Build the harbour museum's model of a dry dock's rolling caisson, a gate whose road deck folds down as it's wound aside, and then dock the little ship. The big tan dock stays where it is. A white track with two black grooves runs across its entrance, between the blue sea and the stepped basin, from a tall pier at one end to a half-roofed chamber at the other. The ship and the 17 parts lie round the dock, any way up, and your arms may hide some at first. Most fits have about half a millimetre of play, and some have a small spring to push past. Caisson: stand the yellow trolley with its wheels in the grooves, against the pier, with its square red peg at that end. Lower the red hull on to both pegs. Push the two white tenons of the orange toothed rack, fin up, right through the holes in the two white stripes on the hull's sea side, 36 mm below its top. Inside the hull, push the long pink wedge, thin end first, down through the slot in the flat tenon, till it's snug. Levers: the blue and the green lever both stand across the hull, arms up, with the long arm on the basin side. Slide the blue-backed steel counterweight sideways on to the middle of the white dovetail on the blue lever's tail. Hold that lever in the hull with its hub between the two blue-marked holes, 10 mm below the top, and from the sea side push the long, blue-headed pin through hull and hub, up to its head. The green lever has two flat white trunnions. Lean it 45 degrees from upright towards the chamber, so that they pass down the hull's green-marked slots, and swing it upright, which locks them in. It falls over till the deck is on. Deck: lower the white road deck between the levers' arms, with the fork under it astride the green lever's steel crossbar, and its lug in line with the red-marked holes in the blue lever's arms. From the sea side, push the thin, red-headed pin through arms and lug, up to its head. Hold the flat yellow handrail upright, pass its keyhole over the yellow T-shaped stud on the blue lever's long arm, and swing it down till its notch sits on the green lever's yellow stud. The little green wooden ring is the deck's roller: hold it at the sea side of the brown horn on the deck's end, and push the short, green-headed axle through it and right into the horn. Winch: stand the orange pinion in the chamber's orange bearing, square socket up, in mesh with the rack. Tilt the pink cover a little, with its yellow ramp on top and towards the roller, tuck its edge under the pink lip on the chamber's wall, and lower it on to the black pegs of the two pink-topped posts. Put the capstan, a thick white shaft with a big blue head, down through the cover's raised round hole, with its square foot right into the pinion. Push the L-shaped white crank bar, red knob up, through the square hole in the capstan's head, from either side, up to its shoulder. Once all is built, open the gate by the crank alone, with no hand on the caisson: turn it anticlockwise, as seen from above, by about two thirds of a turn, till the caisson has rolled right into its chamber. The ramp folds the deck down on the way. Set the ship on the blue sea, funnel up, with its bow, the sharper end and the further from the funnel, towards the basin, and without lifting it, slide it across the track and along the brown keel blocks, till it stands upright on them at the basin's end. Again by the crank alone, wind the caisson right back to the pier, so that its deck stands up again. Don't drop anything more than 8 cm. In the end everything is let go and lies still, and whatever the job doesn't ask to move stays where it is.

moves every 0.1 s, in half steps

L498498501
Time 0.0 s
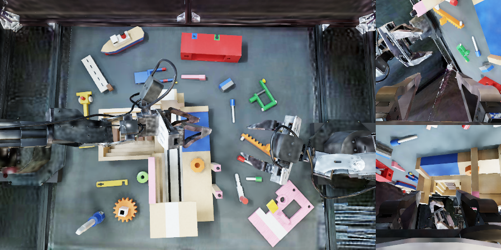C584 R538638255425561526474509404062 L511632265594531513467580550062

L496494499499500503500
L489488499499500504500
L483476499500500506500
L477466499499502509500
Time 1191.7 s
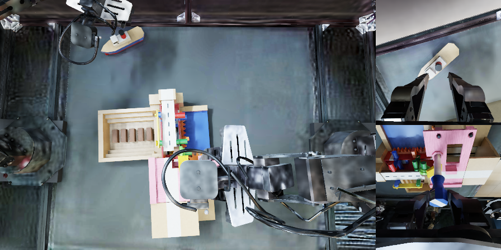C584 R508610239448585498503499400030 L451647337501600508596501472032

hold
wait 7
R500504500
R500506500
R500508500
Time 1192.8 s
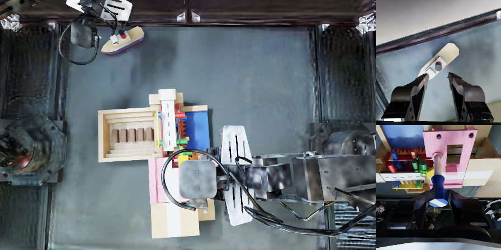C584 R508612239448585498503499400030 L451647337501600508596501472032

R500508500
R500506500
hold
hold
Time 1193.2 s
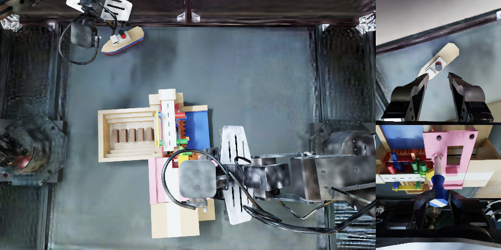C584 R508613239448585498503499400030 L451647337501600508596501472032

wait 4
R500502500
R500504500
R499504498
hold
R500502500
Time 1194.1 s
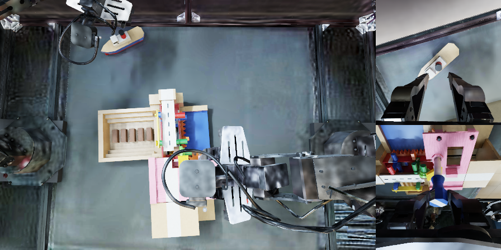C584 R508613239448585498503499400030 L451647337501600508596501472032

R499502503
R501504502
hold
R502502499
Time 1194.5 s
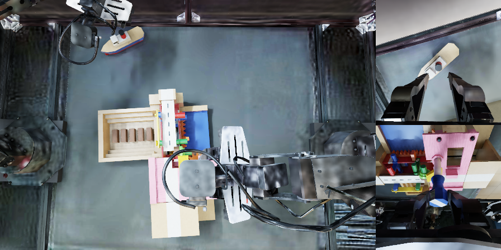C584 R508614239448585498503499400030 L451647337501600508596501472032

R499500498
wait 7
R500500500
R499500498
R500502500
R499504498
R500506500
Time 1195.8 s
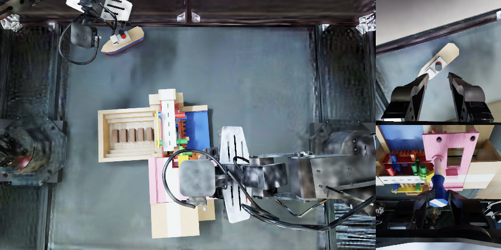C584 R508615239448585498503499400030 L451647337501600508596501472032

R501506502
R501504502
R502506499
R501506497
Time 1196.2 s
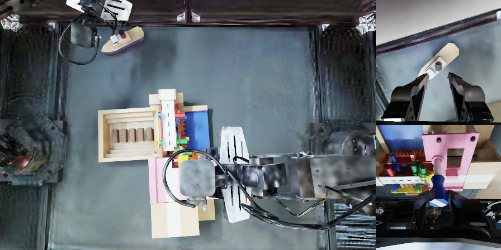C584 R508615239448585497503499400030 L451647337501600508596501472032

R500506500
R500504500
R500504500
R500504500
R500504500
R501504502
R500504500
R500504500
R502504499
R500504500
R500504500
hold
